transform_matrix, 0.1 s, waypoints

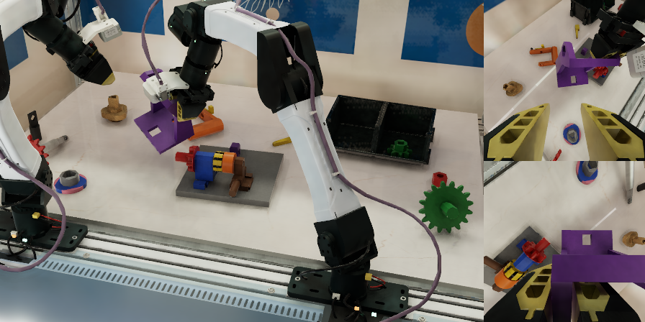R 281 99 152, -2 35 -94, 59 76 27, 12. L 270 253 230, 45 -49 -75, -74 -67 0, 40. Camera -816 -344 756, 82 23 -52, 27 -96 0
right matrix: -0.804 0.594 -0.016 0.281 0.552 0.756 0.352 0.099 0.221 0.274 -0.936 0.152; gripper: 0.012
left matrix: 0.498 -0.742 0.448 0.270 -0.555 -0.670 -0.493 0.253 0.666 -0.003 -0.746 0.230; gripper: 0.040

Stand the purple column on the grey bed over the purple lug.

right matrix: -0.604 0.787 0.126 0.304 0.770 0.535 0.347 0.094 0.206 0.307 -0.929 0.159; gripper: 0.000
left matrix: 0.497 -0.742 0.451 0.270 -0.557 -0.671 -0.490 0.253 0.666 -0.008 -0.746 0.231
